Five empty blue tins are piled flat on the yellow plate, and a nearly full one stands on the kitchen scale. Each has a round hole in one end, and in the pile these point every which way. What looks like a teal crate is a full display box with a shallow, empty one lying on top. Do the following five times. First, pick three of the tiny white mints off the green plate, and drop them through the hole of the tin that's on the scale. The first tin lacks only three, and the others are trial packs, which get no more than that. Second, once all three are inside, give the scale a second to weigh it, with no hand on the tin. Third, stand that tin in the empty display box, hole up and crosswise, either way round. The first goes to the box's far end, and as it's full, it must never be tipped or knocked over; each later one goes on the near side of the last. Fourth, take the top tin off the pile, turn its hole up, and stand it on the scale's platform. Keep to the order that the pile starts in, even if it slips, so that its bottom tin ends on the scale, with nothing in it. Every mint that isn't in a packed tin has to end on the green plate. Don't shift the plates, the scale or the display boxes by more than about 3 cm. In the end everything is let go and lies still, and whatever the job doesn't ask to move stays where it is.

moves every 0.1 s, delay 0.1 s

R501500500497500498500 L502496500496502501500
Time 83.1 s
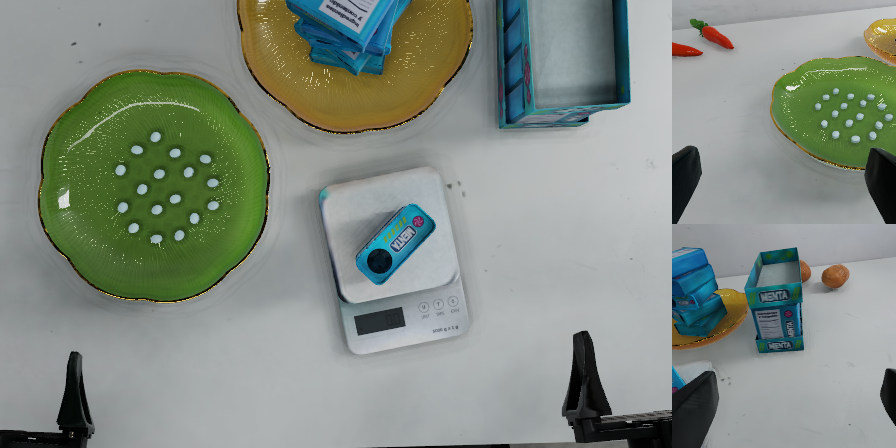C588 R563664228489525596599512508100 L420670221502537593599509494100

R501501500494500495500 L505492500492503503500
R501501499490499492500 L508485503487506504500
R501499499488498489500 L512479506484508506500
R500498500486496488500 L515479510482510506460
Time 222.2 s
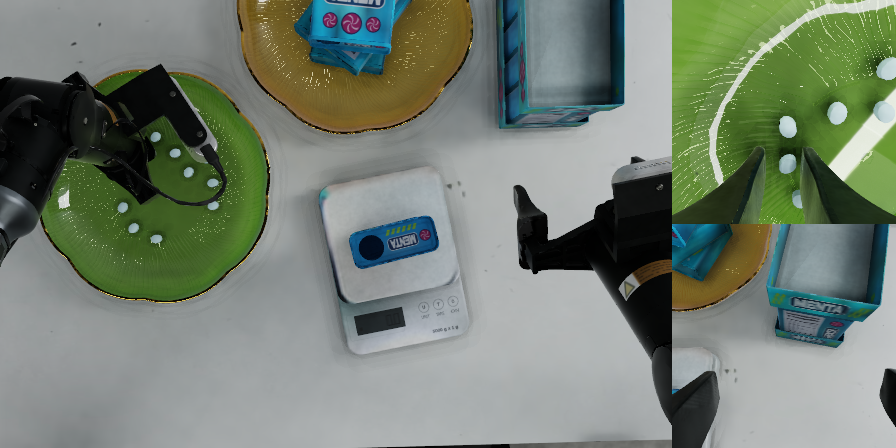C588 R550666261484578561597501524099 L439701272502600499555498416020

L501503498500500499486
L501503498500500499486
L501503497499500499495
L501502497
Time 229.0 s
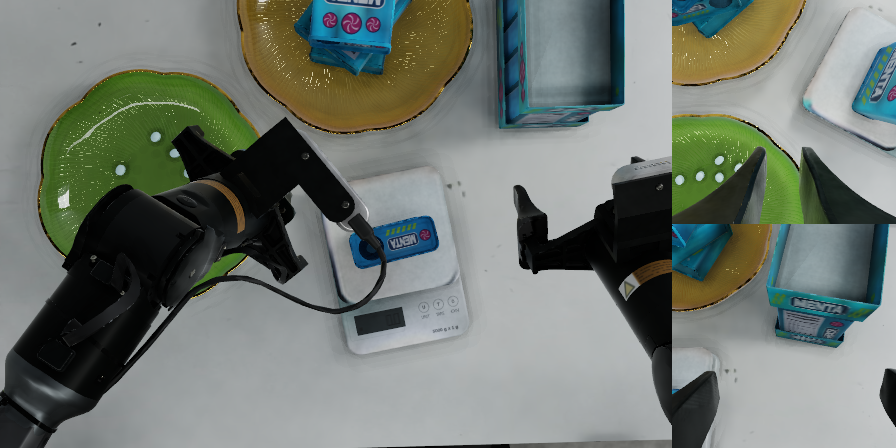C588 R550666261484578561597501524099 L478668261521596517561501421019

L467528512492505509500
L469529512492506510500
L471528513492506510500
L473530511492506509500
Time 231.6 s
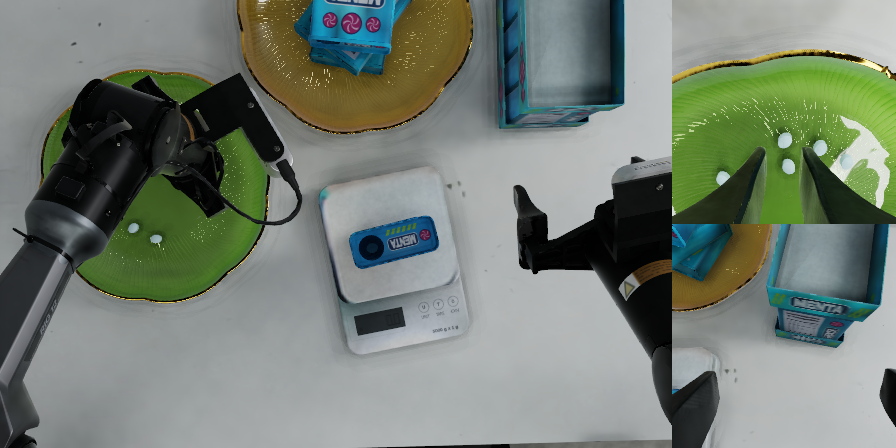C588 R550666261484578561597501524099 L458694269503600499550498414019

hold
L500509500
L500517499499500501500
L500520499
L501518500
L502513500
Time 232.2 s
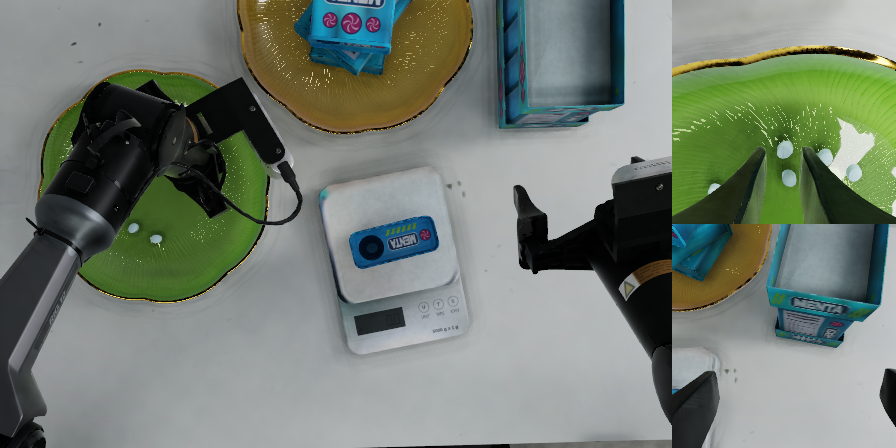C588 R550666261484578561597501524099 L458700269502600497550497414019

L502509501
L502505500
L502502500
L502502500501500500487
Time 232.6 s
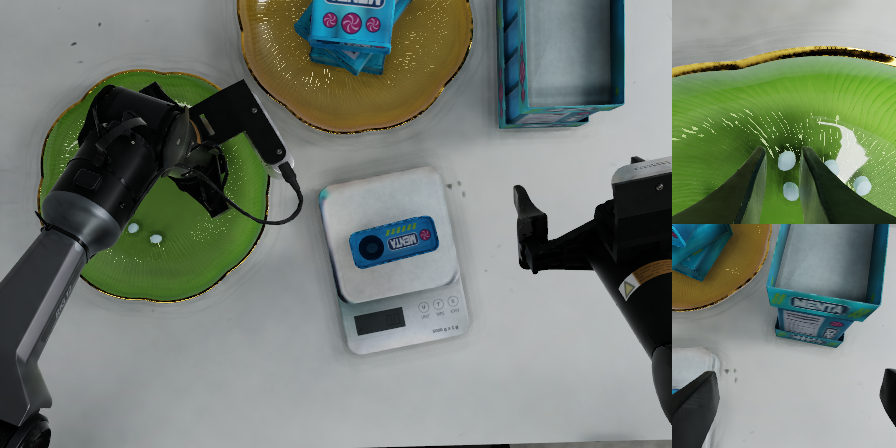C588 R550666261484578561597501524099 L458701269502600498550497414019

L502502500501500500487
L501503498
L501502497
L501502498
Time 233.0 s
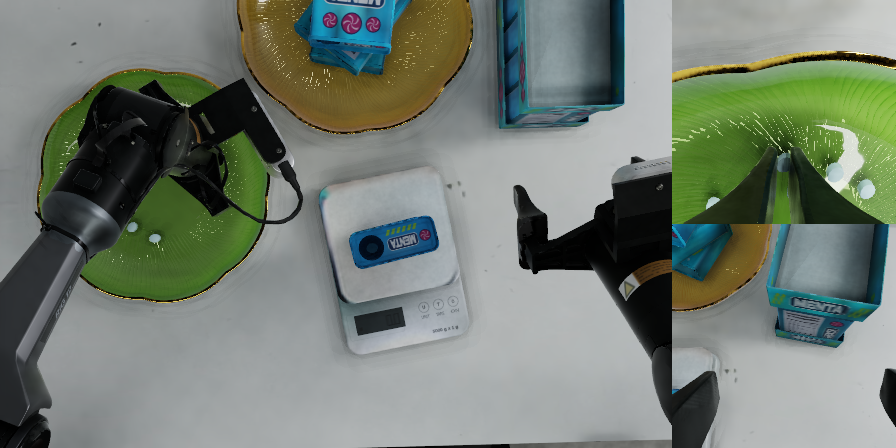C588 R550666261484578561597501524099 L457701270502600499550498413006

L501502498
L505489496500499498500
L509475493501498496500
L521458487504495492500
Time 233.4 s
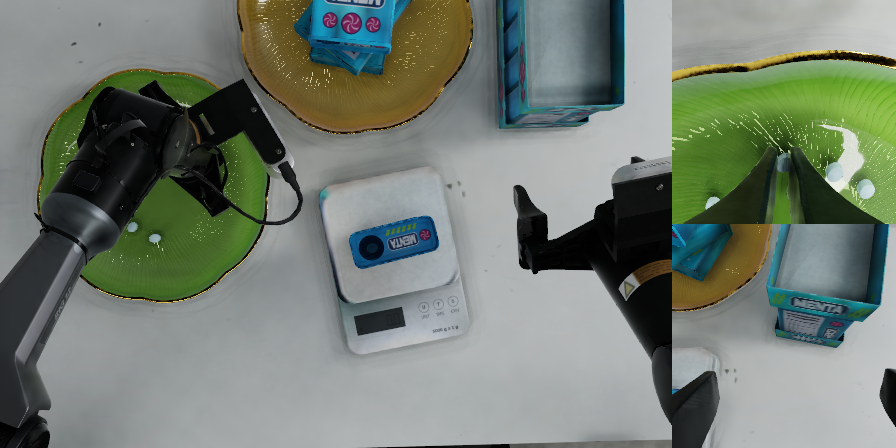C588 R550666261484578561597501524099 L458701269502600499550498414006

L533442484508493488500
L541435480509491486500
L544434477509491486500
L546437476508492487500
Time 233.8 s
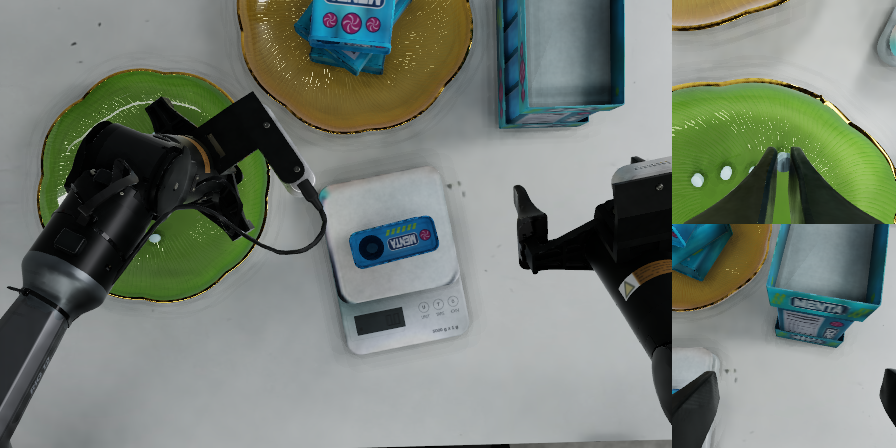C588 R550666261484578561597501524099 L469683264514599510557500418006

L546440474507492487500
L549444472505494490500
L552446471504495492500
L548460474503497495500
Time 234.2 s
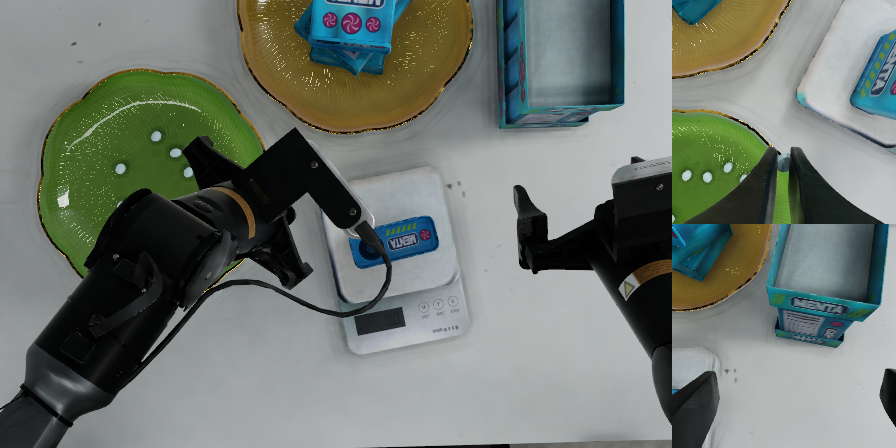C588 R550666261484578561597501524099 L486668255523596516562498422006

L538474479502498497500
L529484484
L523490488
L517492492
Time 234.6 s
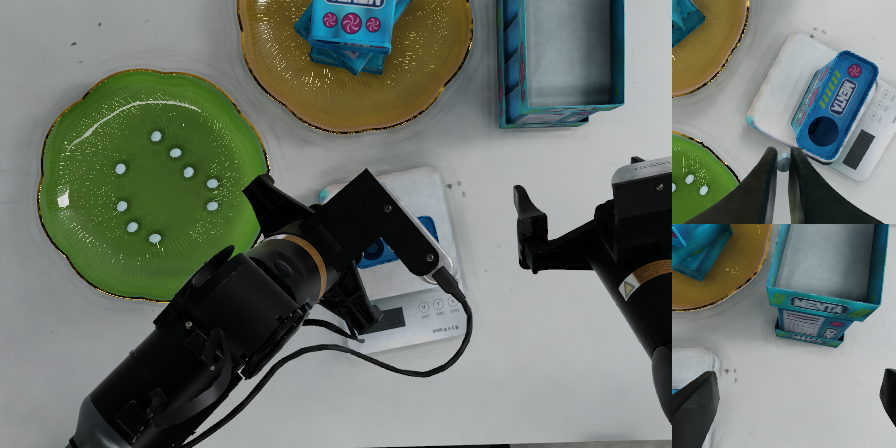C588 R550666261484578561597501524099 L497663248524595518563499423006

L512497495
L509500497
L508501499
L508501500
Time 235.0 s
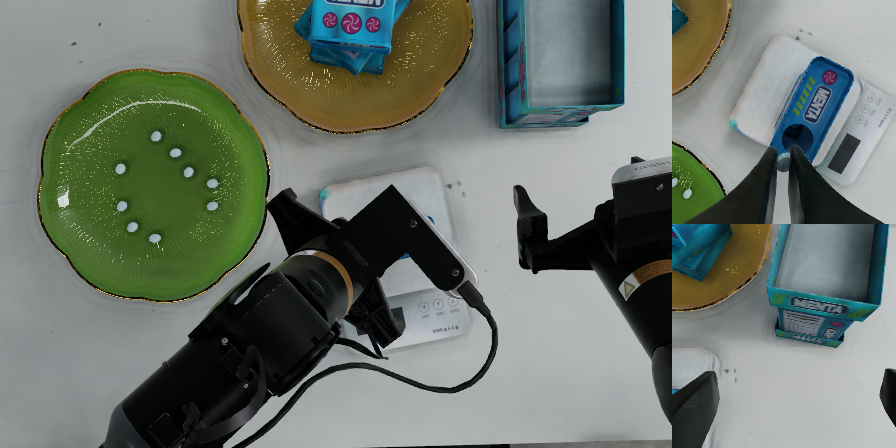C588 R550666261484578561597501524099 L500665246523596517564499423006

L508501500
L508501500
L507501500
L506501500
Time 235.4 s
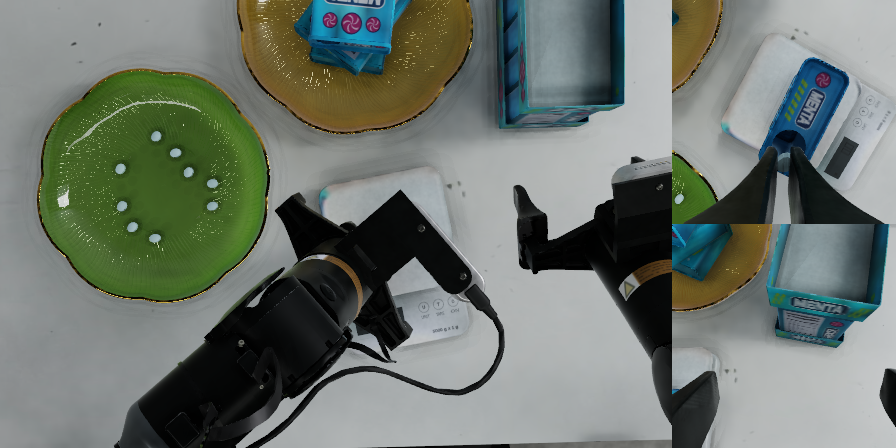C588 R550666261484578561597501524099 L502668245523596517564499423006

L505498501
L505496502
L504494503
L504494503
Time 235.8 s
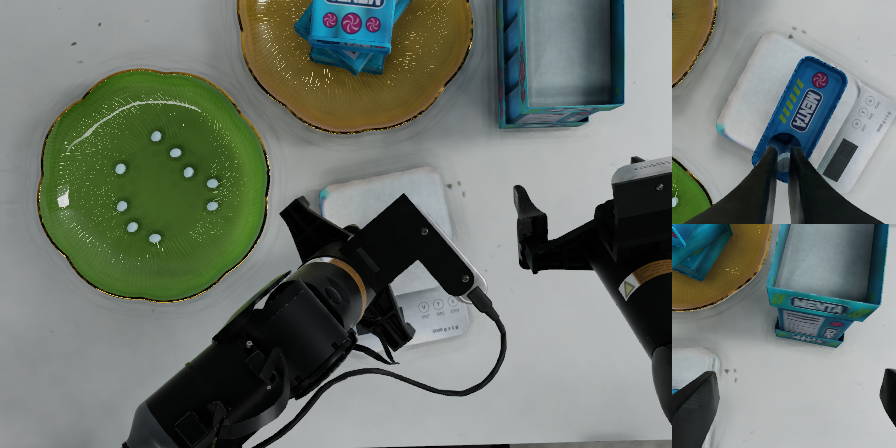C588 R550666261484578561597501524099 L502669245523596518564499423006

L504493503
L503493503
L503493503
L503494502
L503495502
L502496501
L501497500
hold
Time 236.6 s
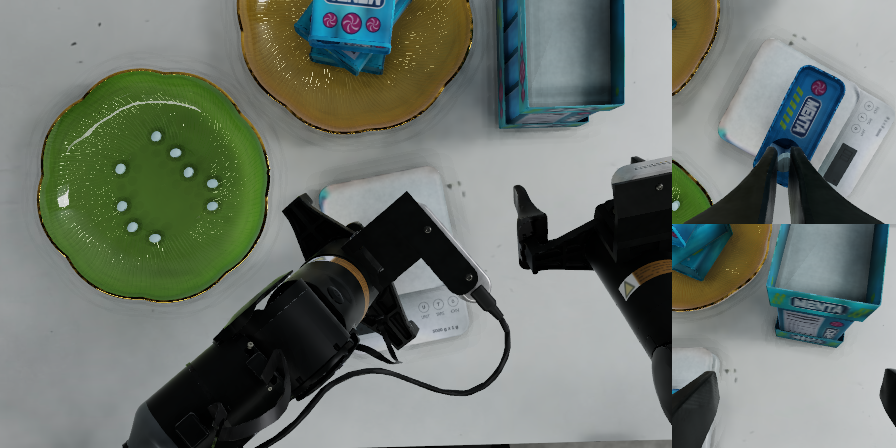C588 R550666261484578561597501524099 L503668246524595519564499423006

hold
hold
L499500500500500500514
L499499500500500500514
L500499500500500500507
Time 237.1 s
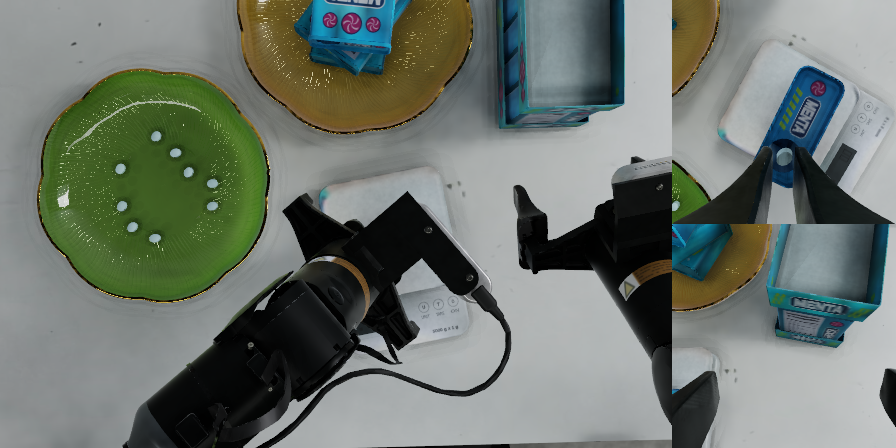C588 R550666261484578561597501524099 L503668246524595519564499423019

hold
hold
hold
L490493503500498500500
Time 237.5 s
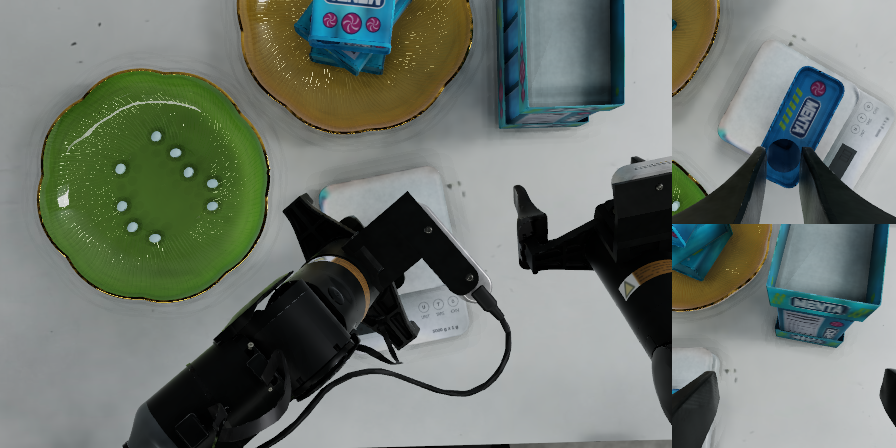C588 R550666261484578561597501524099 L503667246524595519564499423019

L480487507499497501500
L468490511497493503500
L459497515494490505500
L461501514494489505500
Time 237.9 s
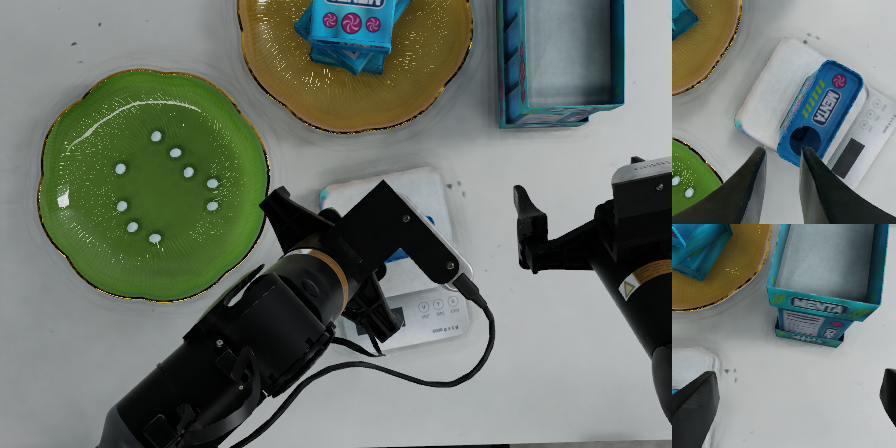C588 R550666261484578561597501524099 L494664250521596519570499429019

L461508513493488505500
L461513513492487505500
L464515511492487505500
L464521509491486505500
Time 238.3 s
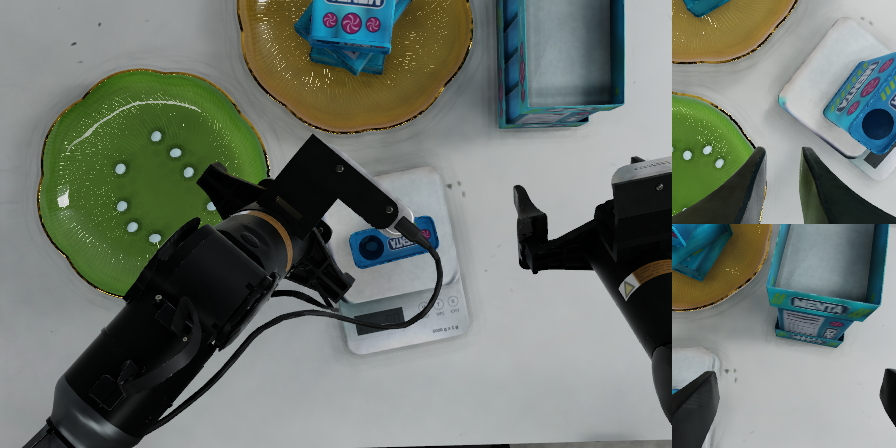C588 R550666261484578561597501524099 L482665255515597517579499439019

L464527509490486505500
L467529508490487506500
L468533507490487506500
L468535506490486506500
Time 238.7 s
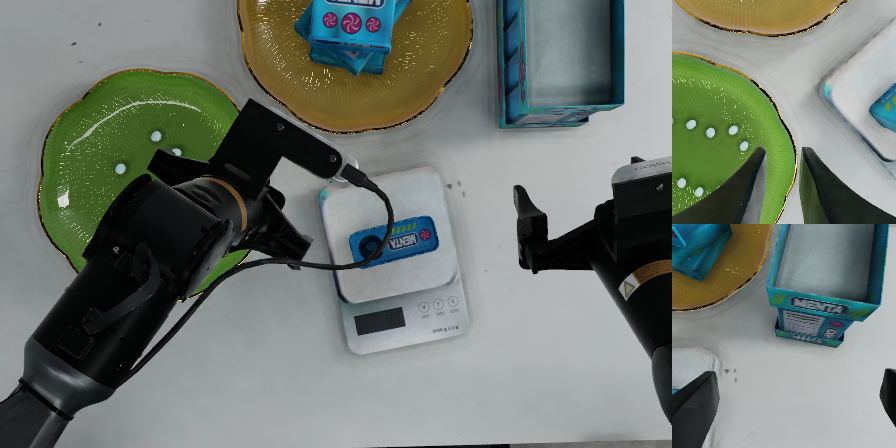C588 R550666261484578561597501524099 L474671259510599513586498449019

L468536507490487506500
L472538507491488505500
L476536505493490504500
L481533504494492503500
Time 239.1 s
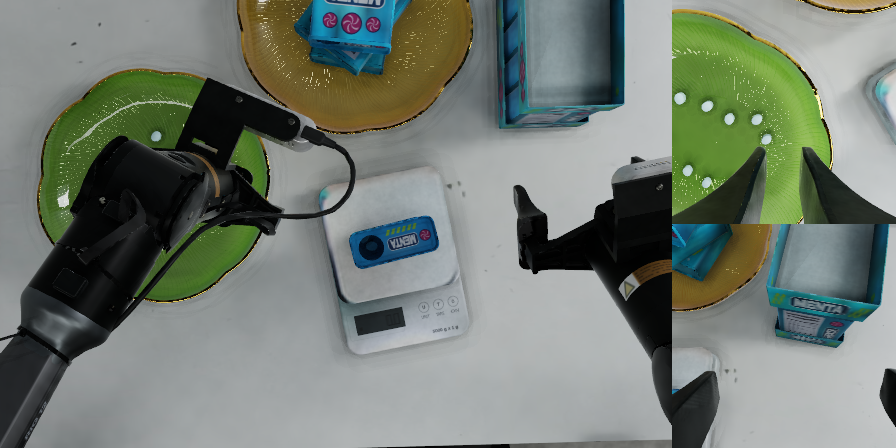C588 R550666261484578561597501524099 L465681261504600505592498462019

L485529503495493503500
L488523502496495502500
L490521500497496502500
L492519499497498502500
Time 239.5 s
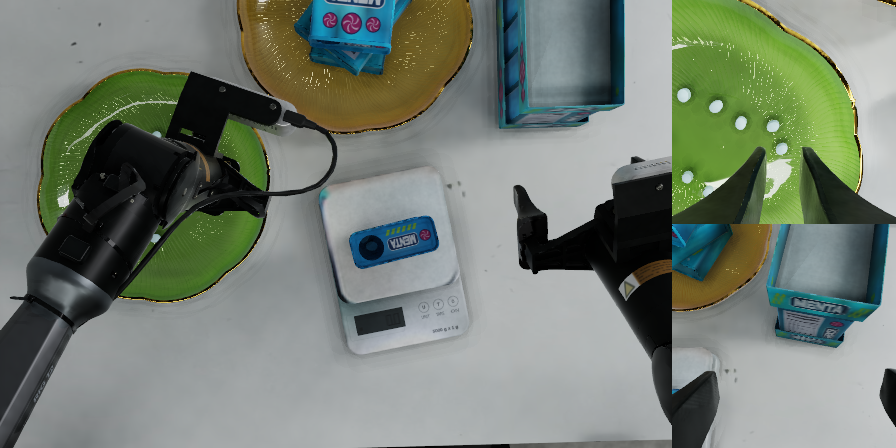C588 R550666261484578561597501524099 L462686262502600503594499467019

L493519498497498502500
L493518498498498501500
L493517498498498501500
L494517498497498501500
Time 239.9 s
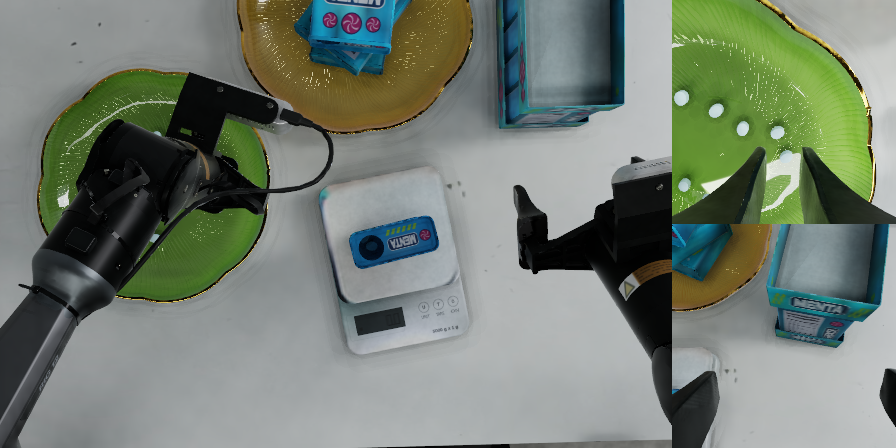C588 R550666261484578561597501524099 L461690263502600503595499468019

L494516498497499502500
L495514497497499502500
L495511497
L495509496
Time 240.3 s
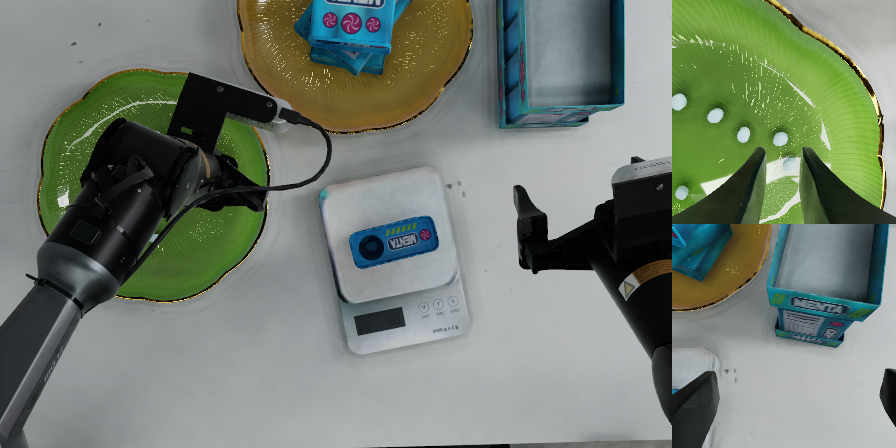C588 R550666261484578561597501524099 L461692263501600502595499469019

L495508496
L495508496
L496508496
L496507497
L497504498
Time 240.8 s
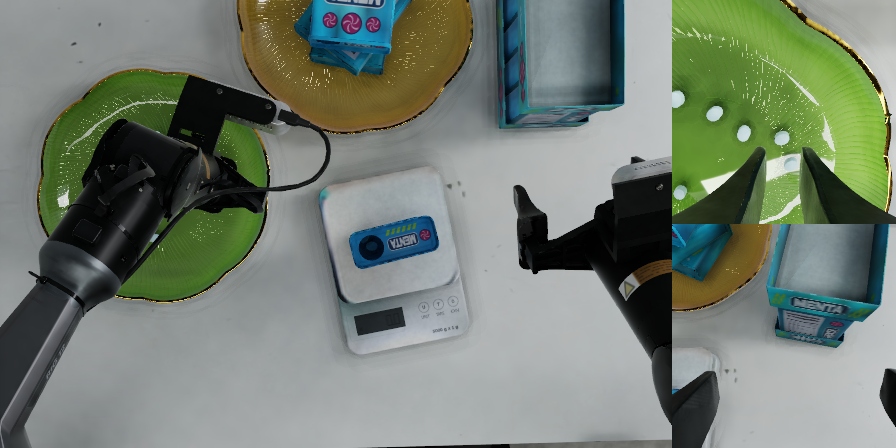C588 R550666261484578561597501524099 L460693262500600500595500469019

L499502499
L500500500
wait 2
L501508501
L501516502
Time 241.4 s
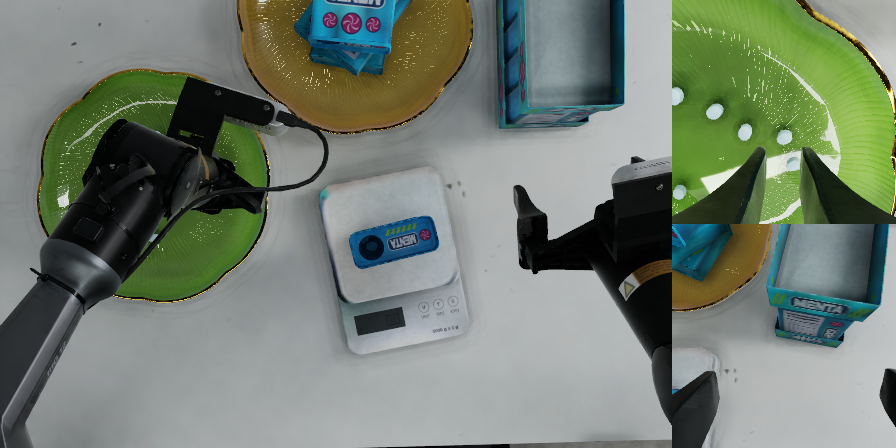C588 R550666261484578561597501524099 L460694262500600500595500469019

L501519502
L500519501
L500514501
L501510500
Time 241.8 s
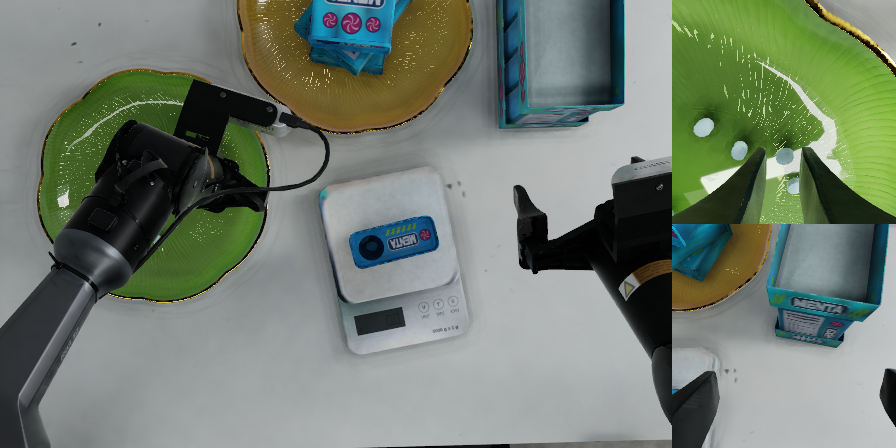C588 R550666261484578561597501524099 L460701262500600500595500469019

L501505500
L501502500
L501502500500500499487
L501502500500500499487
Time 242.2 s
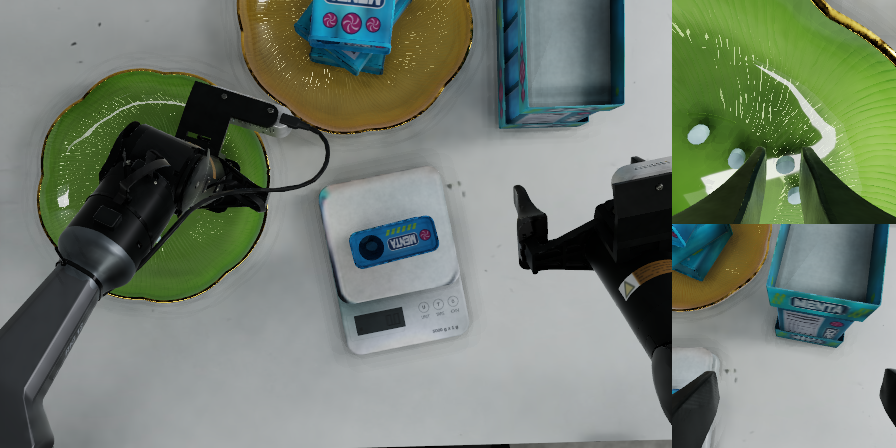C588 R550666261484578561597501524099 L459701262500600500595500469012

L501501499500500499495
L501501499
L501501499
L501501499
L502488498501501499500
L503474498501503499500
L511457494504509497500
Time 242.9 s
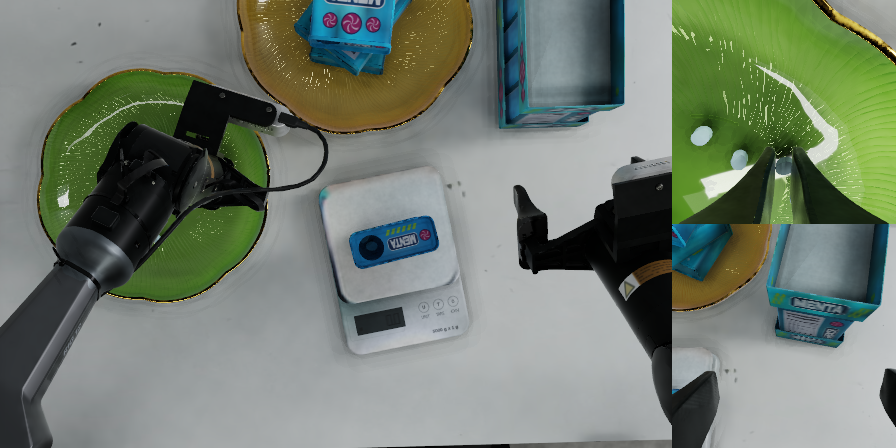C588 R550666261484578561597501524099 L459700263501600501595500469009

L518443493507515495500
L525439490509520493500
L528442489510522492500
L531446487510522492500
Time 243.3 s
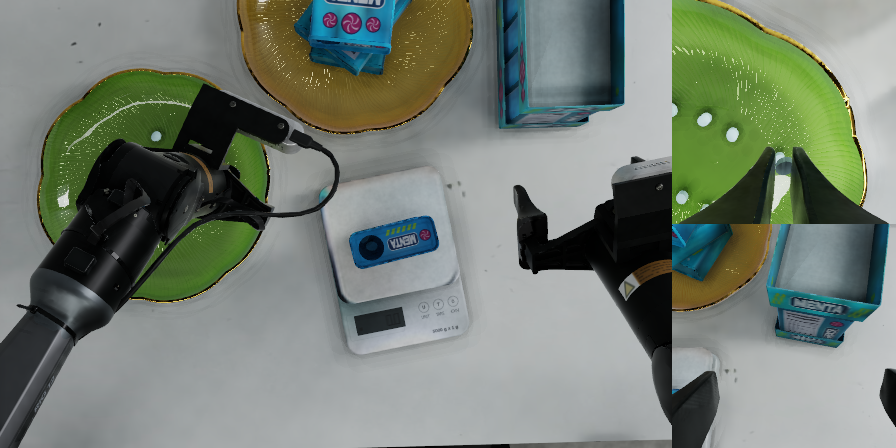C588 R550666261484578561597501524099 L466685261508599509588498452009

L532447486510522493500
L537447483510522493500
L540446481510522493500
L540453481508517494500
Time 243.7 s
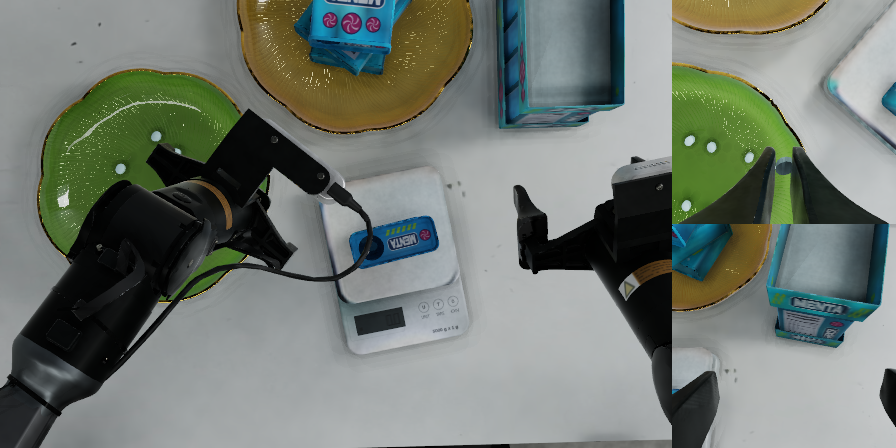C588 R550666261484578561597501524099 L477671257518597516573498432009

L538461481506512495500
L536466481504509497500
L525474486502505498500
L524485487
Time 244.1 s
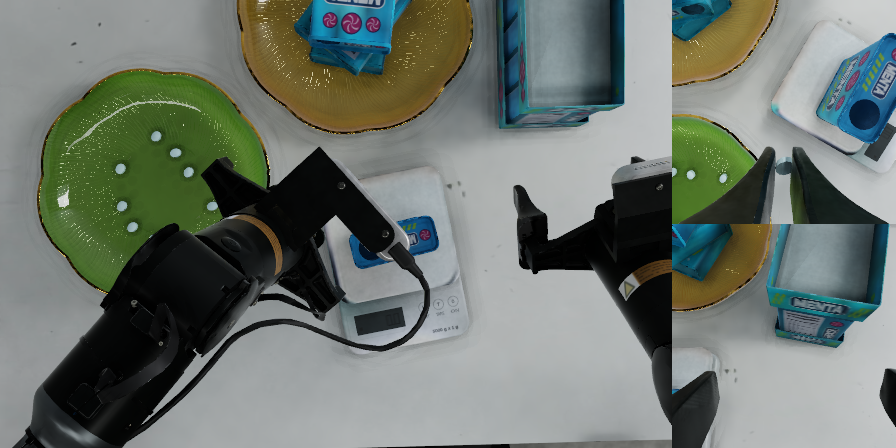C588 R550666261484578561597501524099 L491661251525595519564498423009

L523496487
L524501487
L522501489
L517497494
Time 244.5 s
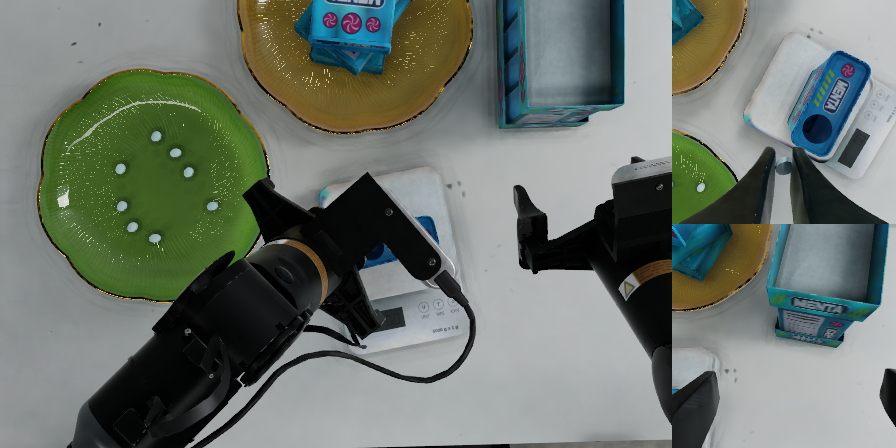C588 R550666261484578561597501524099 L498663247524596517564498423009

L512498497
L510500499
L508501500
L506502500
